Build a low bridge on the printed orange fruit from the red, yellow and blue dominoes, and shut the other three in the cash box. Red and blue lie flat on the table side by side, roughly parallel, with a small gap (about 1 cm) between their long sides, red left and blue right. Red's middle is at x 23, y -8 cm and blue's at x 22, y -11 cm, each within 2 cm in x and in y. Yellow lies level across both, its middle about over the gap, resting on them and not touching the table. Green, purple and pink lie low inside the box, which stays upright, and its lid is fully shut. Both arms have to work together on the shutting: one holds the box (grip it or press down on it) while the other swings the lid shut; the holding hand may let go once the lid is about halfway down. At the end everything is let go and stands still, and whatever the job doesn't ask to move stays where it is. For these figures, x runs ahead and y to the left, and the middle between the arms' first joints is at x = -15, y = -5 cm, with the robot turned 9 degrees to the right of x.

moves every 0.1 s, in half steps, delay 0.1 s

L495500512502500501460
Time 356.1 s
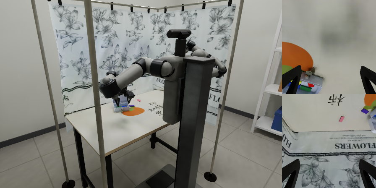C520 R553570594461583539424495435089e639566554 L466623527499600499423498436089e460565445

L494500523502500501460
L479500566505500504460e490524552
L466496602510498506477e488530583
L456486630515498510493
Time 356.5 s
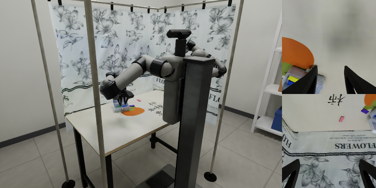C520 R553570594461583539424495435089e639566554 L462626537499600500425499434034e459569453

L453482638517500511500
L462500635514500509500e500520615
L466512631513500506500e503506615
L479532600512502505500
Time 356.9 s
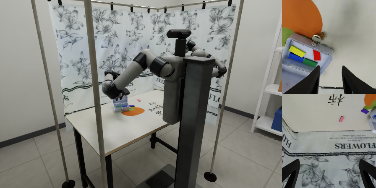C520 R553570594461583539424495435089e639566554 L452627561491599508426499432033e459575472

L489550569507502504500
L504566532e516522531
L508568509e511514512
L506536502
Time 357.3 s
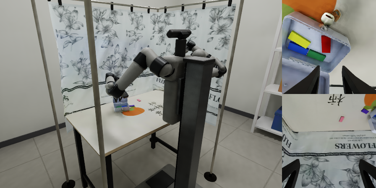C520 R553570594461583539424495435089e639566554 L451638570490599511425500434033e462579482

L500512503
L505500507
L503498505
L502496504
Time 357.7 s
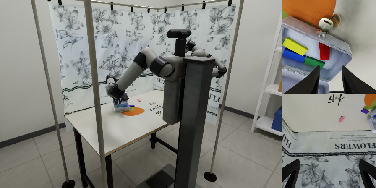C520 R553570594461583539424495435089e639566554 L450640570490599511425499433033e462579482

L502498504
L503498505
L502498504
L502498504
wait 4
L500500506
L501500511
L500502518
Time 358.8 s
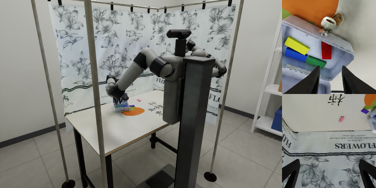C520 R553570594461583539424495435089e639566554 L451640571490599511426500433033e462580484

L500504521
L501518514e503498515
L502534504e505506507
L501548496
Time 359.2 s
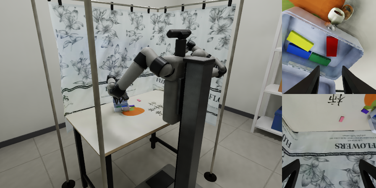C520 R553570594461583539424495435089e639566554 L450643574489599512426500433033e464581487

L503552497
L508550496
L505540497
L501520498
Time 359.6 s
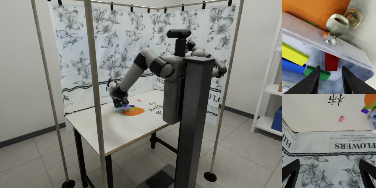C520 R553570594461583539424495435089e639566554 L450652574489599512426500433033e465583488

L500510497
L500504497
L500506497
L501506496501500498478
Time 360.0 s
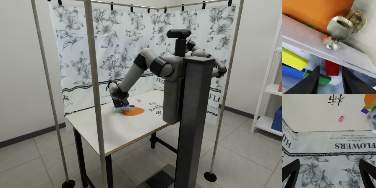C520 R553570594461583539424495435089e639566554 L450653574489599512426500433033e466584489

L500504494500500497478
L498504493498500499488
L498502496500500500492
L497492495499500502492
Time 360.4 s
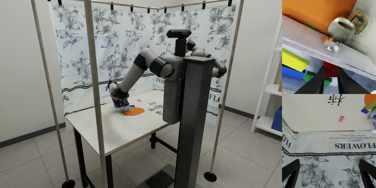C520 R553570594461583539424495435089e639566554 L450653574490599512426501433019e466584488

L498480496498500499492
L498448496
L497422497
L518420497500506506490
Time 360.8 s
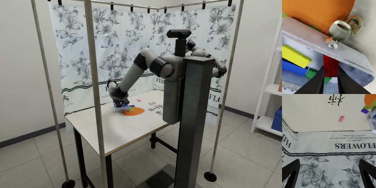C520 R553570594461583539424495435089e639566554 L451645574492599512426502433019e465582486

L545440493500510506490
L592476481499516502490
L617498473497520500490e495492472
L625516472496522499490e500496479
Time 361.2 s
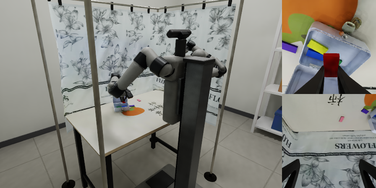C520 R553570594461583539424495435089e639566554 L467637572491599514420501441019e462579483

L614520476497520500490
L567536488502510501490
L536562491499506502490
L516572490e514520502
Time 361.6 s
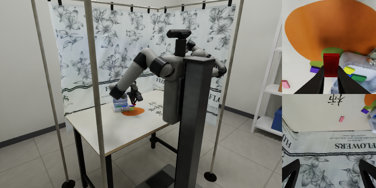C520 R553570594461583539424495435089e639566554 L481644570491599514415500448019e464582481

L515558494e510512503
L507526501
L499504504
hold
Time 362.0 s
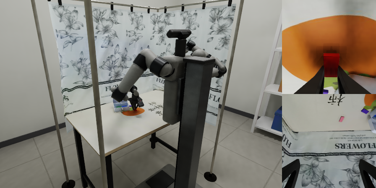C520 R553570594461583539424495435089e639566554 L484651568492599513414500450019e466584481

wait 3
L500504506
L499508507
L498512506
L496516502
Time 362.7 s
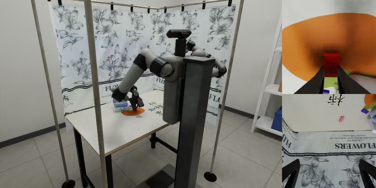C520 R553570594461583539424495435089e639566554 L484652569492599513414500449019e466585482

L496510502
L498508499
L500502500501500498514
L498500499500500500510
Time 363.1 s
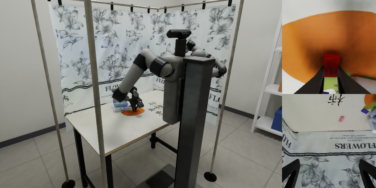C520 R553570594461583539424495435089e639566554 L483654570493599514414501449020e467585482

L497500497500500500507
L497500497
L497480497
L500464497
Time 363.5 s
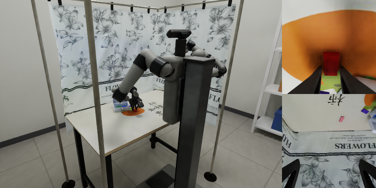C520 R553570594461583539424495435089e639566554 L484653570493599513414501449028e466584482

L484434510507506504500
L464414522514510509500
L425414546530522514472
L402428567544534519472
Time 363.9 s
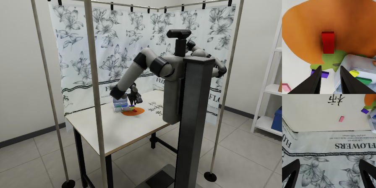C520 R553570594461583539424495435089e639566554 L478638575491596525410503457015e464581481

L402466561541532519486
L427500546532526514500
L474538522516516506500
L497554510506506500500
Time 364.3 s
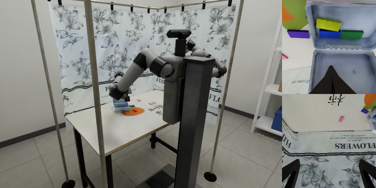C520 R553570594461583539424495435089e639566554 L460635585486586549403499474000e463582480

L505548504
L509536502
L506514502
L506504502
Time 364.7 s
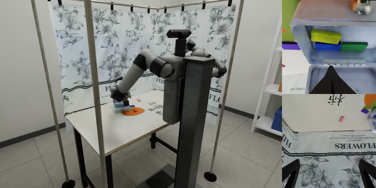C520 R553570594461583539424495435089e639566554 L460642585487586549403500474000e465584480

L506500502
L506500502
L506500502
L504502501
L504500501
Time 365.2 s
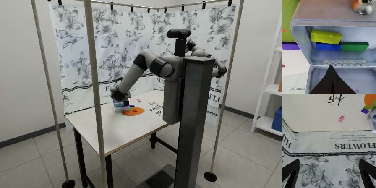C520 R553570594461583539424495435089e639566554 L460642585487586549403500474000e465584480

hold
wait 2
L500506503
L500516506500502500500
L502536507
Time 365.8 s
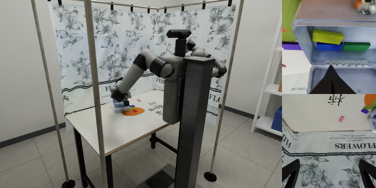C520 R553570594461583539424495435089e639566554 L461644586488586550403501475000e465584481

L500550506
L502540504e495486512
L504530501e489478509
L496512499
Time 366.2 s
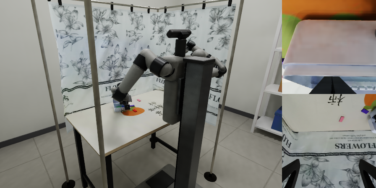C520 R553570594461583539424495435089e639566554 L463651588489585551403501476000e466585483

L487506497
L492506494
L494506492
L496508486
L498508477e486478486
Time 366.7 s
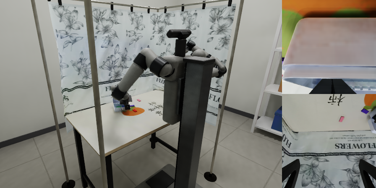C520 R553570594461583539424495435089e639566554 L462651588488585551403501476000e465582483

L497510469e483474480
L498510465
L497508466
L498512465
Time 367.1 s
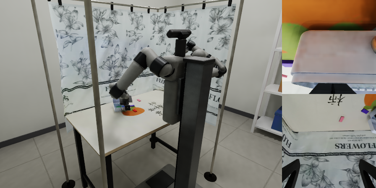C520 R553570594461583539424495435089e639566554 L463651584488585551403501476000e463579480

L500514469
L499514473
L492514478e494484492
L485516480e493482496
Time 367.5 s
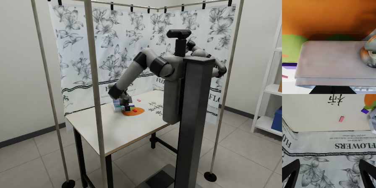C520 R553570594461583539424495435089e639566554 L463651582488585552403501476000e462578478

L477514481
L470514480
L473514480
L474514481495498503500
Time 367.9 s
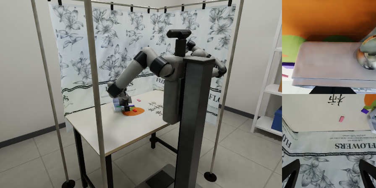C520 R553570594461583539424495435089e639566554 L462651581490585553403503477000e461576478

L477500481495498503500
L479486482495498503500
L485468487496498505500e485468493
L493456499e487468497
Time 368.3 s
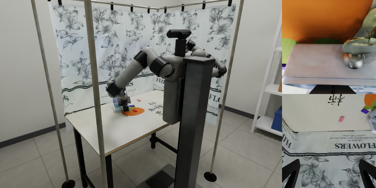C520 R553570594461583539424495435089e639566554 L461651578489586550403502476000e460574477

L495452509
L494460508
L492480501
L490490499
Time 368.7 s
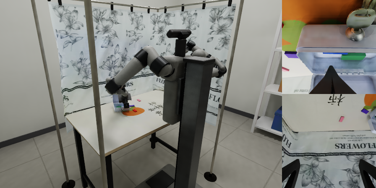C520 R553570594461583539424495435089e639566554 L462644580489586551403501477000e459571477

L490500497
L490502497
L500500500500500500500
L500500500
L496500499
L494500498
L497500497
L497500497
hold
L496500499
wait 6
L498498499491500498540
L497498500484500497540
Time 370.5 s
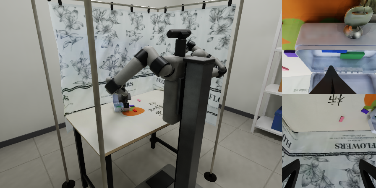C520 R553570594461583539424495435089e639566554 L461645579489587549403501477008e459570480

L496494505464500493540
L498484512447500489527
L500476518457500492514
L508476525474502494506
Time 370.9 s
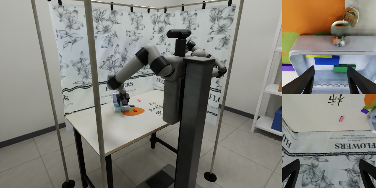C520 R553570594461583539424495435089e639566554 L458644578494598520403499475054e460568491

L513490513488504495500
L507500504
L506498502
L506498502
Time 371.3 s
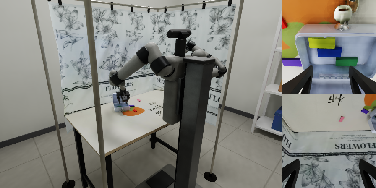C520 R553570594461583539424495435089e639566554 L459643579496599515403500475054e462566498

L506498502
L504498501
hold
L502500501506502502500
L503500503513502503500
L500514503517502504500
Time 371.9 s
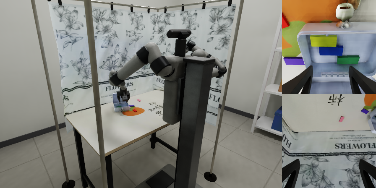C520 R553570594461583539424495435089e639566554 L461641581496598520403500477054e462567496

L495534493519502505500
L501548493512502502500
L502554491
L500544497
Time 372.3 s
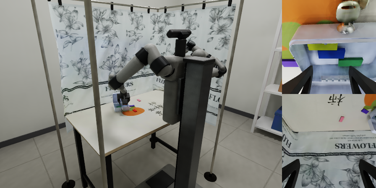C520 R553570594461583539424495435089e639566554 L459649580493596528402499479054e461570491

L506530502
L509516505
L503510503
L503508500500498500481
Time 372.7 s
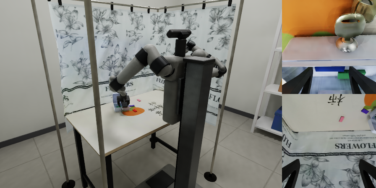C520 R553570594461583539424495435089e639566554 L459652580494596528402500479054e462572492

L503506500500498500481
L503506500500500500489
L503506503500500500494
L504496501500500500494
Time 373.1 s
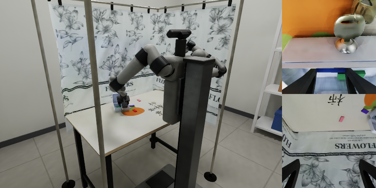C520 R553570594461583539424495435089e639566554 L459652580493596528402500478043e462572492

L503484500500500500493
L508452496500484500490
L515424494499470502490
L523412491500442503504
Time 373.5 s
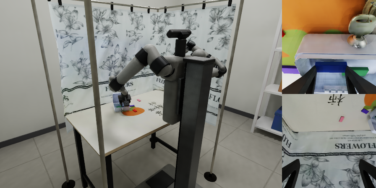C520 R553570594461583539424495435089e639566554 L464645580492596526405501469043e461571489

L532420487500420503500
L543454476499410502500
L550490471497410500490
L555512468497410497490
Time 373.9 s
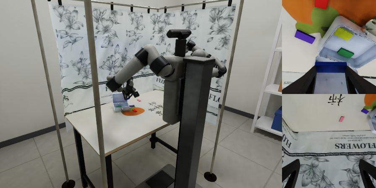C520 R553570594461583539424495435089e639566554 L470633578475595518441500419043e460572484

L559508474498410496504
L564500483500412497500e517498551
L567498488503412497490e500416597
L548498493502412504490
